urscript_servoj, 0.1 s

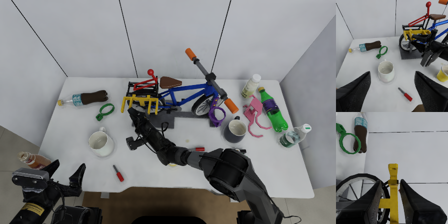R joints 58 125 -71 20 -50 -103, 362 153 190, 74 67 -2, 2 2 100, 31. L joints -7 9 -34 0 57 0, 128 292 292, 87 -11 -48, -12 -99 1, 74. Camera 1 -6 850, 49 2 -87, 3 -100 -1
servoj([1.0124, 2.1892, -1.2364, 0.3462, -0.8726, -1.8059]) # right
rq_move(175) # right
servoj([-0.1199, 0.1528, -0.5933, -0.0036, 0.9934, 0.0063]) # left
rq_move(65) # left

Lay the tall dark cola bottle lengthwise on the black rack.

servoj([1.0235, 2.1545, -1.1861, 0.3405, -0.8980, -1.7902]) # right
rq_move(173) # right
